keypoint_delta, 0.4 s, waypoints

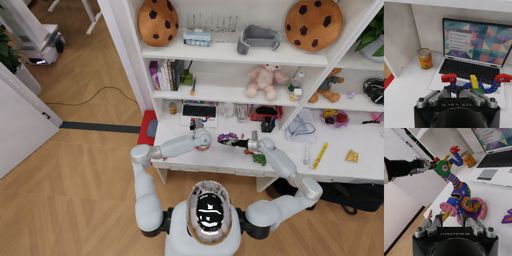R 191 1272 618, -88 38 29, 48 66 58, 35. L 4 1235 752, -16 64 75, 98 0 20, 11. Camera 1442, -1 87 49, 100 1 0

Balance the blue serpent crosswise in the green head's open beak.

R500500500498497497502503502 L499504500489501499509501503
